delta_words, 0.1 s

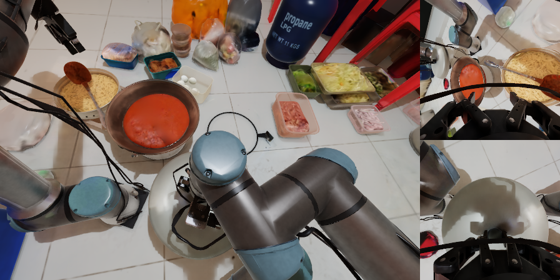R 37 514 84, 0 100 0, -96 0 29, 39. L -422 442 554, 44 85 -30, -70 53 48, 88. Camera 773, 10 88 46, 99 -12 0

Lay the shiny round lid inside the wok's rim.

R left 5 up 96 away 60 close 39 L right 0 close 1
